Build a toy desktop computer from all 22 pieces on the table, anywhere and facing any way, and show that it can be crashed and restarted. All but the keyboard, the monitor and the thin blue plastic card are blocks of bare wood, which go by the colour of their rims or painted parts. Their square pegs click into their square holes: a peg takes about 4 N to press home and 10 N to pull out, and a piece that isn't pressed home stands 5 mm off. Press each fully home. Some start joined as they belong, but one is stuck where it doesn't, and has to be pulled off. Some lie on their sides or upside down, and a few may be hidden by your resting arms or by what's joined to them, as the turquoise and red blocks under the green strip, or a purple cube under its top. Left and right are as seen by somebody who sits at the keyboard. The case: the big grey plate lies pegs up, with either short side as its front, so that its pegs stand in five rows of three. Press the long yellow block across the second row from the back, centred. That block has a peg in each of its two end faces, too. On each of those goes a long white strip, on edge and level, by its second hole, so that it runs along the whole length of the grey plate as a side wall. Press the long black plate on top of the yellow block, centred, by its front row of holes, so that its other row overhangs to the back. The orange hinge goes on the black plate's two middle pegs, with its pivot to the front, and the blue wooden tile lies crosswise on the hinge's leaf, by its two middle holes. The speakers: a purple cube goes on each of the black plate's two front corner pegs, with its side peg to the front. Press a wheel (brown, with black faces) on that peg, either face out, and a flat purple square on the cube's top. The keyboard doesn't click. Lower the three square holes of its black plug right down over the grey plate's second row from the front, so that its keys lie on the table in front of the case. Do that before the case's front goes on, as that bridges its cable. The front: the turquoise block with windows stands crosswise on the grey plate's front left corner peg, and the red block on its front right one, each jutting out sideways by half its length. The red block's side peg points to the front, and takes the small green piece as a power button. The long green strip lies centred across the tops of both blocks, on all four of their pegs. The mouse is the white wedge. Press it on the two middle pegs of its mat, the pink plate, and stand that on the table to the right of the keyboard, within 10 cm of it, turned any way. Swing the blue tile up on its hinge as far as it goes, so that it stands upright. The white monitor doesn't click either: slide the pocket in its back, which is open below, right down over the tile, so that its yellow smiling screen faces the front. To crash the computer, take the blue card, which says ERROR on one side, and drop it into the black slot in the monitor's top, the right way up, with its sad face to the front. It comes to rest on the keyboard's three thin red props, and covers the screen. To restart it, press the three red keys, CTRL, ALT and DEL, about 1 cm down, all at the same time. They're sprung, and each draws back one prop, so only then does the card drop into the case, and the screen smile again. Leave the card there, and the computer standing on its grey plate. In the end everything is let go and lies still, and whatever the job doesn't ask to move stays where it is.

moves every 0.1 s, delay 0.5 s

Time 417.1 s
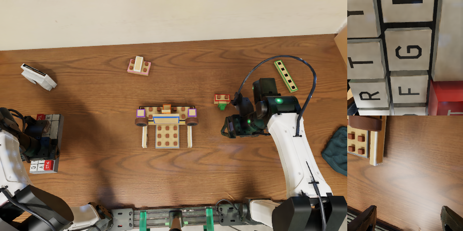C569 R545687305465594504593534514058 L391693289495600499600505505076

R497491502503499503500 L512490503507504498490
R497491502502499503500 L512490503507504498490
R497491501502499503500 L511491503506504498490
R498491502502499503500 L508495503505503498490
R497491502503499503500 L505499502503501498490
R497491502503499503500 L504501501
R497491502502499503500 L503500502
R497491501502499503500 L502499502
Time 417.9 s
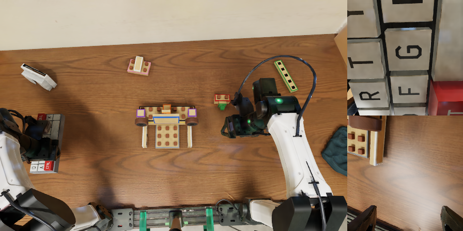C569 R545687305465594504593534514058 L393691289495600502600505503076

R497491502502499503500 L502499502
R497491502503499503500 L501499502
R498491502503499503500 L501499502
R497491502502499503500 L501499502
R497491501502499503500 L501499502
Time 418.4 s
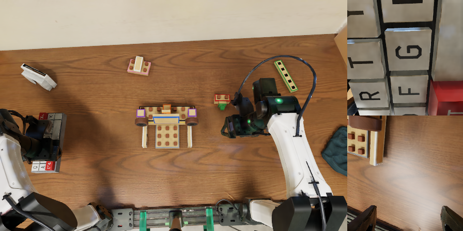C569 R545687305465594504593534514058 L394690289496600504600504501076

R497491502502499503500 L501499502
R497491502503499503500 L501499502
R497491502503499503500
R497491502502499503500
R497491501502499503500
R498491502502499503500
R497491502503499503500 L508499497500508501490
R497491502503499503500 L516498493500517501490
R497491502502499503500 L524497489500524501490
R497491501502499503500 L526497488499527501490
R497491502502499503500 L530499486498528501490
R498491502503499503500 L531500486498529500490
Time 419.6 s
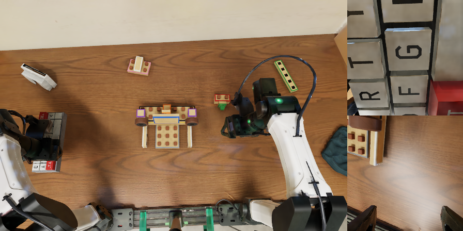C569 R545687305465594504593534514058 L395690290497600505600503501076

R497491502503499503500 L534501485498528500490
R497491502502499503500 L535501485499528500490
R497491501502499503500 L537501491499528500490
R497491502502499503500 L537501497499528499490
R497491502503499503500 L539504502497526499490
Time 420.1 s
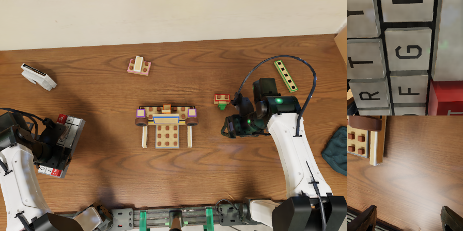C569 R545687305465594504593534514058 L405689286496600507596505472076

R497491502503499503500 L541507503496524498490
R497491502502499503500 L531507502496517498490
R497491501502499503500 L531507499496514499490
R497491502502499503500 L535507498495513499490
R497491502503499503500 L538508498495513500490
